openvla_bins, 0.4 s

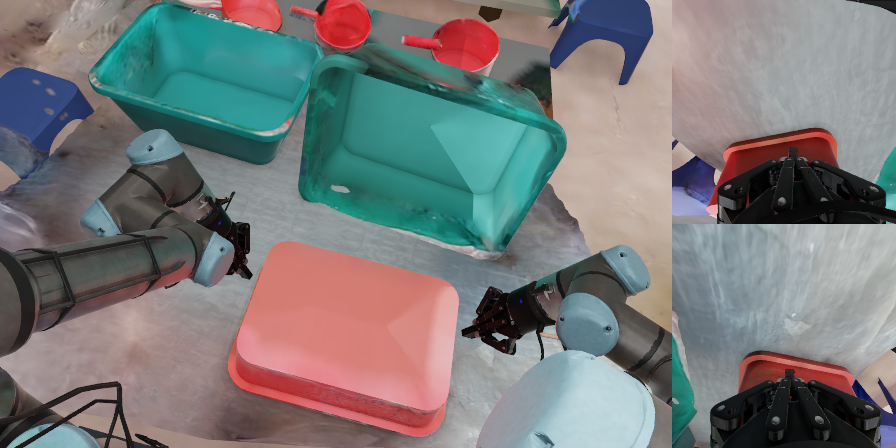R 254 205 948, -57 46 68, 3 84 -54, 1. L -177 94 969, 36 69 63, 47 -72 51, 0. Camera 956, 9 -54 -84

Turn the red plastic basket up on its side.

125 127 129 128 128 128 0 131 129 129 128 128 128 0
